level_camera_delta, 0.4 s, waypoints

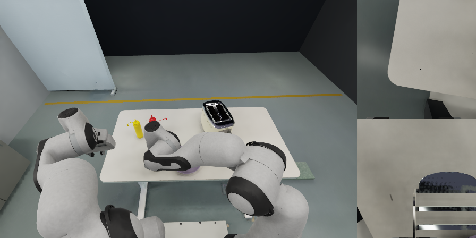R -130 842 482, -1 100 2, 45 -1 89, 2. L -411 709 430, 0 100 -1, 98 0 18, 35. Camera 961, -1 74 68, 100 2 0

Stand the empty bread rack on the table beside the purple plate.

R447519510498500498498 L500500500500500500501
